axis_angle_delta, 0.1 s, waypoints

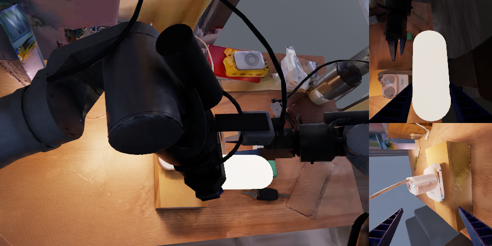R 326 -93 173, 18 84 -51, -11 -49 -86, 103. L 229 23 373, -19 -60 -77, -98 5 20, 60. Camera 145 216 871, 32 -26 -91, -8 -97 24

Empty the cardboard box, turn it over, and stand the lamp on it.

right position: 0.1 0.0 0.0; gripper: 10.3
left position: -0.2 -1.0 -0.5; rotation: 0.03 -0.06 -1.00 0.6; gripper: 1.9
